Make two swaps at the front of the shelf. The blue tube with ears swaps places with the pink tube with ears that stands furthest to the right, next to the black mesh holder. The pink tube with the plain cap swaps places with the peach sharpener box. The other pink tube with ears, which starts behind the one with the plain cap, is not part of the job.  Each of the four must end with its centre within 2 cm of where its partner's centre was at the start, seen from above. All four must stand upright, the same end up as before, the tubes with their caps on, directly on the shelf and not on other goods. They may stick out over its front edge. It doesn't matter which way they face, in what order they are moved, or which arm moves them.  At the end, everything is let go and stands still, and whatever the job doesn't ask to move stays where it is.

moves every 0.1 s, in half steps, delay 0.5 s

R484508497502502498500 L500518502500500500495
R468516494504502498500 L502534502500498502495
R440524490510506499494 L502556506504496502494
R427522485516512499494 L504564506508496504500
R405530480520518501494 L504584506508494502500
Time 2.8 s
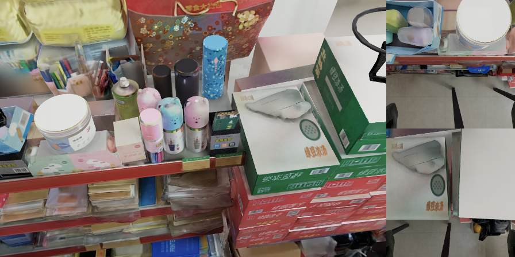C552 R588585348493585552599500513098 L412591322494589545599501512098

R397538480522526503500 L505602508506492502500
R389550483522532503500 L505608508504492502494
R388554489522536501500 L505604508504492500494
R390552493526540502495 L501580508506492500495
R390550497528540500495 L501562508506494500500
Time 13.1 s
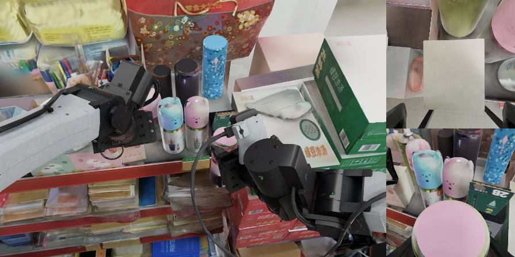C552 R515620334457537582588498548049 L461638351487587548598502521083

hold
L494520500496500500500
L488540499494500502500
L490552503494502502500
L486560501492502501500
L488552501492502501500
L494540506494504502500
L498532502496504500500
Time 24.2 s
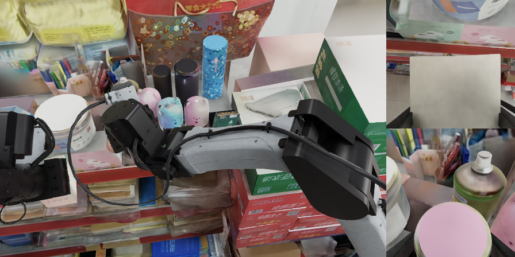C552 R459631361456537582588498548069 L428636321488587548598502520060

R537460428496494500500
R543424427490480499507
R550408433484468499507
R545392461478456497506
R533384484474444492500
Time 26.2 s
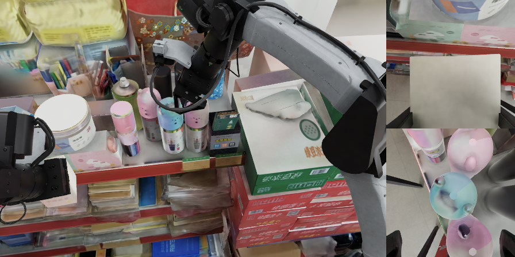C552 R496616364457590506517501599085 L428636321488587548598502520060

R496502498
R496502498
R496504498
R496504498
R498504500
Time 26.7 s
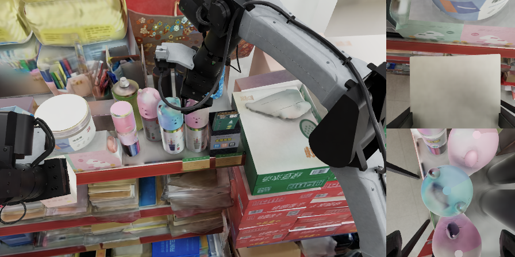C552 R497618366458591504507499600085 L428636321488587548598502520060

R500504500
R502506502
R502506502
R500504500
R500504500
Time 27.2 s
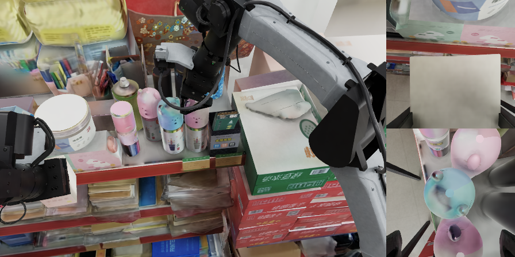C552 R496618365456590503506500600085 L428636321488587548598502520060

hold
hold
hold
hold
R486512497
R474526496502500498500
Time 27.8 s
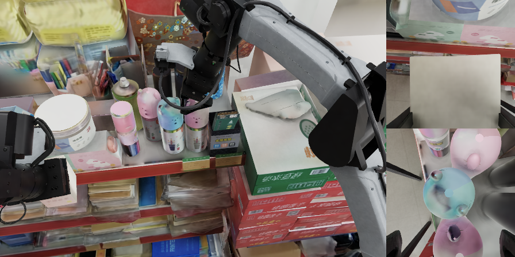C552 R496619366457590502506500600085 L428636321488587548598502520060

R464544496500500496495
R458558491498500494495
R462556492496502494500
R472548492496502494500
R480532495
R484524495
R486514493
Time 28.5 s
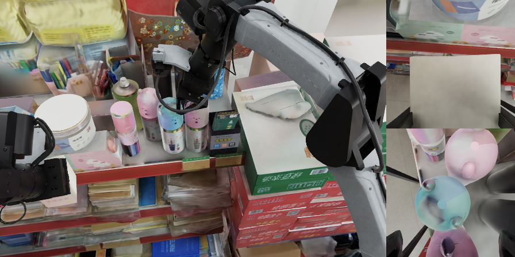C552 R492623367455589503505499600081 L428636321488587548598502520060

R491510491
R494508494
R494506494
R494506494
R494506494
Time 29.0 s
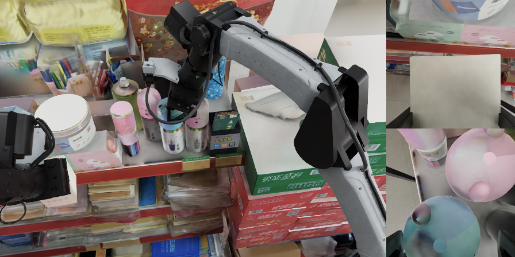C552 R488629367456590502505500600081 L428636321488587548598502520060

R494506496
R498504498
hold
hold
hold
hold
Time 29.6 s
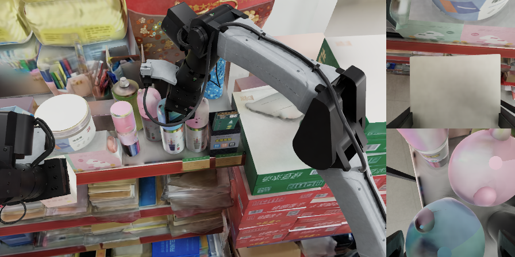C552 R487630366457590502505500600081 L428636321488587548598502520060

R500498500500500502470
R500498500500500502470
R500498498500500500486
R502498498500500500492
R502498498500500500492
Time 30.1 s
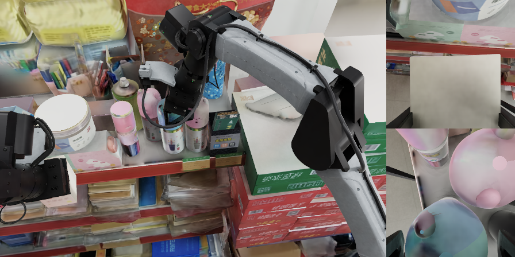C552 R487630366458591502506500600081 L428636321488587548598502520060

R502498498500500500492
R498480494502500502490
R497462492
R494452474502502502490
R484440461506504506490
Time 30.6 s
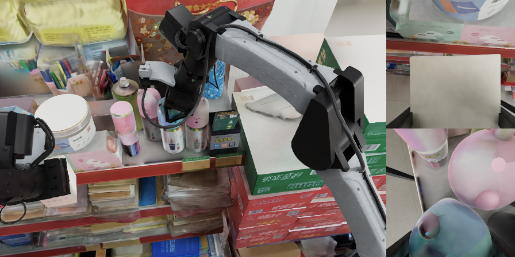C552 R487630367457590503506500600059 L428636321488587548598502520060

R490430443507508508490
R503414426507510508490
R533408414507520508490 L517494511502496500490
R561410414507528510490 L533488522504490500490
R594420412507536508490 L556488532504480500490
R605428416507540510490 L568492534504468502490
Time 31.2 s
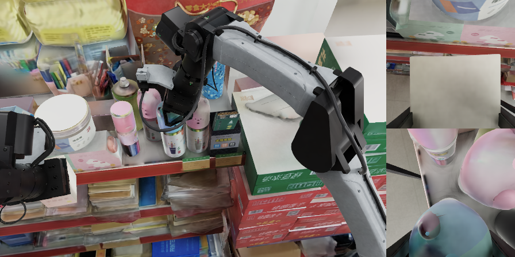C552 R486630361460592502507501600059 L428636321488587548598502520060

R619444427507542508490 L586498539502454502490
R628456440507544508490 L596500542502442502490
R635468448508544506490 L601502548506434504490
R639474451508544506490 L603504552512430505490
R630476464508544506490 L593508556514432503490
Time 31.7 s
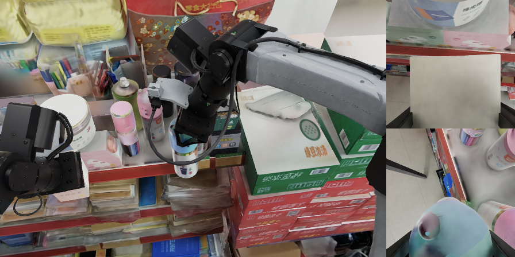C552 R500622341461592508522501598059 L438635326489587548598501521060

R620478469508540506490 L583512555516436503490
R600480476508534504490 L561516550514444503490
R583484481506528504490 L545518547512452505490
R557484492506520504490 L520516535510462507490
R540486496506514502490 L502516526508472506490
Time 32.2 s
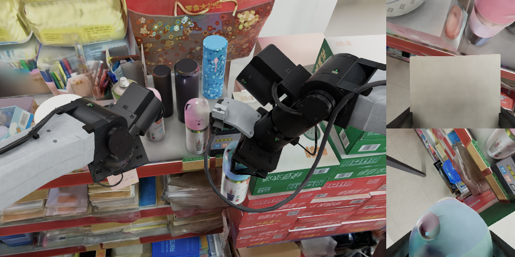C552 R528620325464591518545501589059 L465637335475589539588505547060

R522486501506508502490 L491508511505484508490
R514486505506506502490 L488502503503490510490
R510484507506506504490 L486500501503494510490
R507482508506506504490 L486502501503496510490
R505480508506504504490 L486504499501498512490
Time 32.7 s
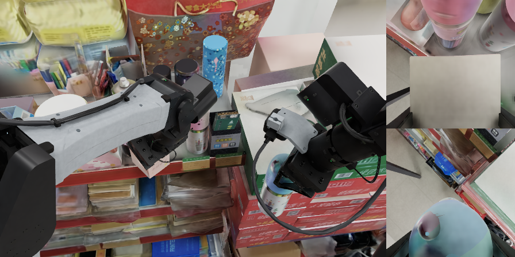C552 R544620319467591524559501581059 L477641345466588533572501570060

R505480508506504504490 L484504497501500512490
R504482506506502502490 L488502499501500510490
R500484504506502502490 L492502500500500506490
R498486506 L494504498
R498488506 L498504496
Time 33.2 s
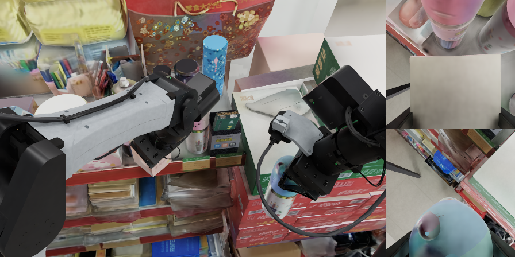C552 R545621319467591524560501580059 L477641345465588533569500572060

R496488504
R496492502
R498494502
hold
hold
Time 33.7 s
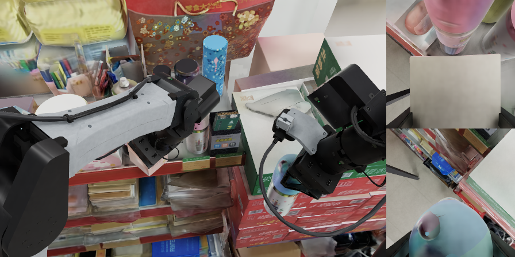C552 R546620319467591526561500579059 L475642346462586533569502573060

hold
hold
hold
L503510510
L507518522502500500490
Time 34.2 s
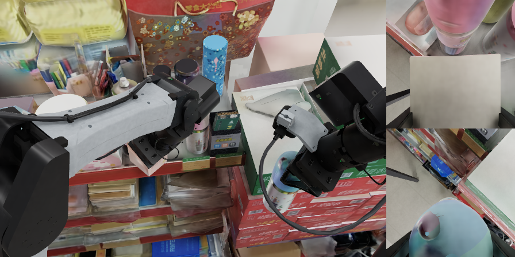C552 R546618320466590527561499579059 L475642346461586533569503573060

L508526531
L508522535
L506510532
L504502530504500498490
L503500524
L501498522
L499500518
L499500518
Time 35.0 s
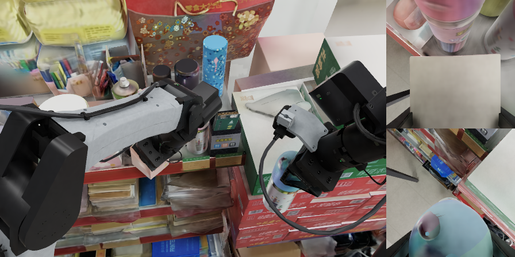C552 R546618320466590527561499579059 L477647347460586532569505573060

L499500518
L499500518
L497500514
L495500510
L496500508
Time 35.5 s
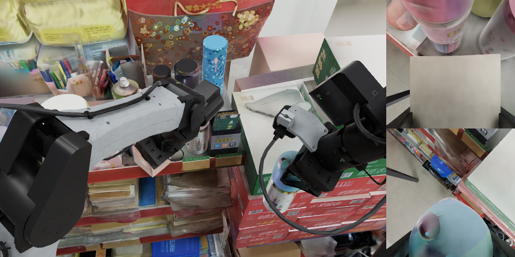C552 R546618320466590527561499579059 L477647348460586532569505572060

L498500506
hold
hold
hold
L500500500500500500526
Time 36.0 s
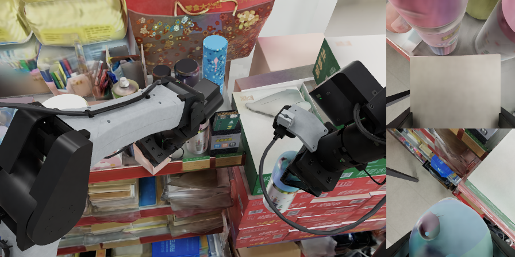C552 R546618320466590527561499579059 L477647350461586533569503572060

L500498500500500500526
L500498500500500500516
hold
L511480491
L517460483500502498500
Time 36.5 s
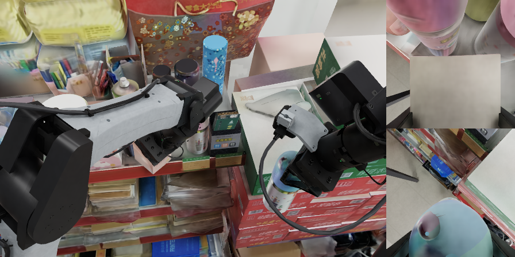C552 R546618320466590527561499579059 L477647350461586533569504572069

L523444479500508496500
L527436478502514494500
L531414478502528492500
L533392480503540490500
L527388486501554490500
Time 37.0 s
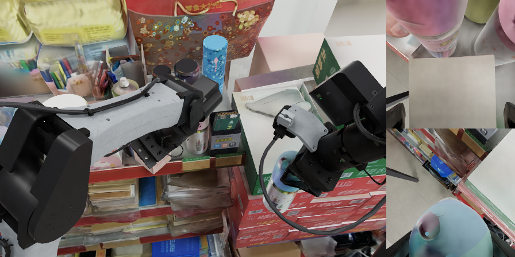C552 R546618320466590527561499579059 L477645350460586533569505573085

L523400487499566492500
L521426491494576494500
L522444493492584496500
L519466491488588499500
L515478491486590503500
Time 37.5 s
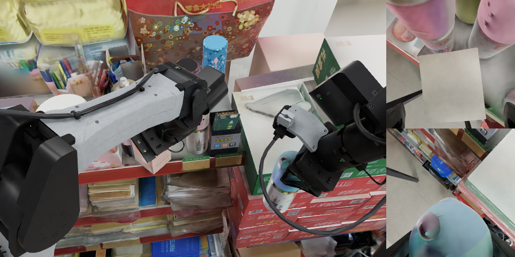C552 R546618320466590527561499579059 L479633349465586538579505562085

L519484491488590501500
L523484491490592499500
L528482494492594498500
L534480498494594498500
L538480496492594496500
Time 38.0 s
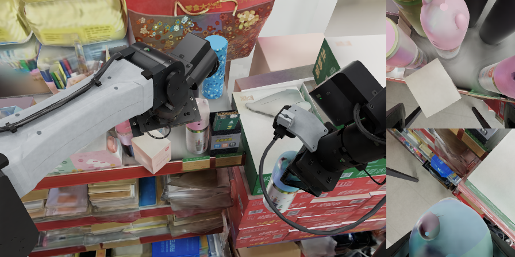C552 R546618320466590527561499579059 L483622352488586549598503520085

L544476497494594494500
L546482499494594494500
L548496499492596496500
L548500501492594494500
L548498505495594492500
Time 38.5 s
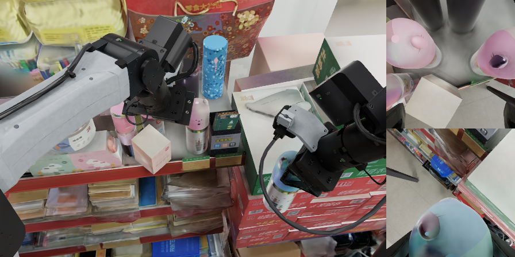C552 R546618320466590527561499579059 L483621356510589544595505469085

L546492505497588490500
L546490505499582488500
L544492507503570488500
L540494508503560488500
L536500502501544488500
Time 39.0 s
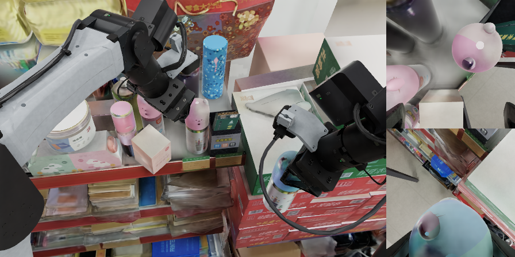C552 R546618320466590527561499579059 L487620360527592528567503426085

L534508500501534488500
L528504494499522488500
L523496489497514488500
L521492487497510488500
L521490487497506488500
